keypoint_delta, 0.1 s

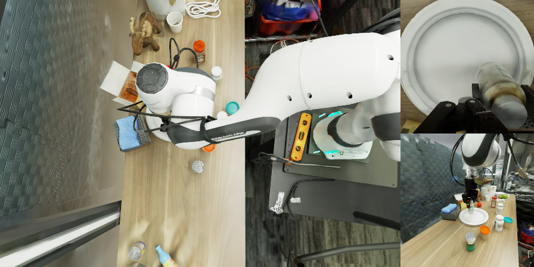R -108 819 202, -1 100 1, -12 1 -99, 43. Camera 932, -1 99 17, 100 1 0

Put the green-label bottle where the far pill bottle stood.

R503489455494499458504499538
